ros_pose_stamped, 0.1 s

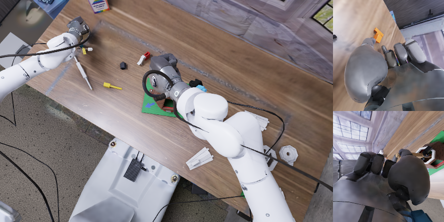R 578 -10 326, 77 1 -64, -2 -100 -4, 12, tips -32 -156 234, -32 -175 235, -13 -152 139, 9 -147 136, 26 -157 126. L 629 538 34, -2 75 -67, 100 3 0, 29, tips -36 140 238, -35 176 237, -12 143 142, 9 141 144, 23 151 131. Camera 318 -134 956, 20 11 -97, 48 -88 0
right_pose: {position: {x: 0.5779, y: -0.0103, z: 0.3260}, orientation: {x: -0.904, y: 0.017, z: -0.426, w: 0.013}}
right_gripper: {position: 0.0116}
right_thumb: {thumb_x: -0.0320, thumb_y: -0.1558, thumb_z: 0.2335}
right_index: {index_x: -0.0316, index_y: -0.1746, index_z: 0.2351}
right_middle: {middle_x: -0.0135, middle_y: -0.1518, middle_z: 0.1391}
right_ring: {ring_x: 0.0087, ring_y: -0.1472, ring_z: 0.1361}
right_little: {little_x: 0.0263, little_y: -0.1570, little_z: 0.1257}
left_pose: {position: {x: 0.6285, y: 0.5379, z: 0.0339}, orientation: {x: -0.633, y: -0.657, z: -0.286, w: 0.293}}
left_gripper: {position: 0.0285}
left_thumb: {thumb_x: -0.0357, thumb_y: 0.1398, thumb_z: 0.2378}
left_index: {index_x: -0.0349, index_y: 0.1759, index_z: 0.2371}
left_middle: {middle_x: -0.0118, middle_y: 0.1435, middle_z: 0.1423}
left_ring: {ring_x: 0.0092, ring_y: 0.1414, ring_z: 0.1438}
left_little: {little_x: 0.0233, little_y: 0.1510, little_z: 0.1314}

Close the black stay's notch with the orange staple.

right_pose: {position: {x: 0.5781, y: -0.0104, z: 0.3260}, orientation: {x: -0.904, y: 0.017, z: -0.426, w: 0.013}}
right_gripper: {position: 0.0000}
right_thumb: {thumb_x: -0.0321, thumb_y: -0.1556, thumb_z: 0.2336}
right_index: {index_x: -0.0315, index_y: -0.1742, index_z: 0.2349}
left_pose: {position: {x: 0.6265, y: 0.5453, z: 0.0253}, orientation: {x: -0.634, y: -0.656, z: -0.285, w: 0.295}}
left_gripper: {position: 0.0312}
left_index: {index_x: -0.0349, index_y: 0.1757, index_z: 0.2371}
